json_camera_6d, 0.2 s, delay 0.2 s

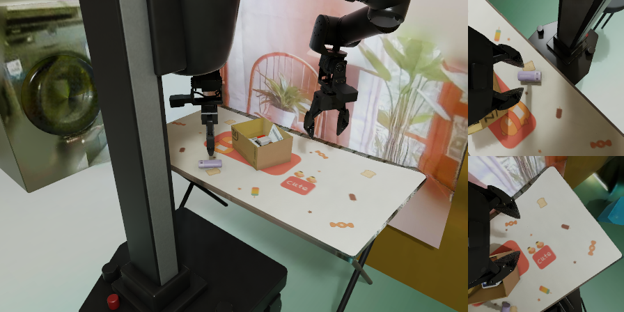R 303 -59 1172, 4 85 52, -97 15 -17, 88. L -83 -21 1257, 0 87 50, -7 -50 87, 57. Camera 672, 0 -87 -50
{"right": {"position": [0.303, -0.059, 1.172], "rotation": [0.221, 0.499, -0.838, -0.974, 0.150, -0.168], "gripper": 0.088}, "left": {"position": [-0.083, -0.021, 1.257], "rotation": [-0.998, 0.031, -0.060, -0.068, -0.495, 0.866], "gripper": 0.057}}

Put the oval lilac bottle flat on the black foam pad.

{"right": {"position": [0.316, -0.046, 1.168], "rotation": [0.204, 0.493, -0.846, -0.979, 0.115, -0.169], "gripper": 0.092}, "left": {"position": [-0.082, -0.009, 1.262], "rotation": [-0.997, 0.033, -0.064, -0.071, -0.494, 0.866], "gripper": 0.057}}
